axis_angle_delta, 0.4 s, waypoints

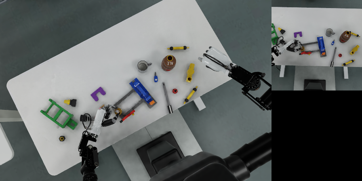R 408 -352 254, 4 37 -93, 93 32 17, 26, tips -67 133 179, -67 175 195, -65 125 143, -84 131 131, -103 137 120. L 418 120 82, -16 -99 0, 99 -16 1, 22, tips 39 115 195, 42 171 209, 45 124 155, 66 127 146, 87 134 139. Camera 343 54 1395, 9 -5 -99, -48 -88 0

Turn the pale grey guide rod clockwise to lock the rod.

right position: 0.0 0.0 0.0; rotation: -0.82 -0.57 -0.11 0.2; gripper: 2.9; index: 0.0 0.0 0.0
left position: 0.5 2.0 2.0; rotation: 0.23 0.83 0.50 0.3; gripper: 2.9; thumb: 0.0 0.1 0.0; index: 0.0 -0.1 0.0
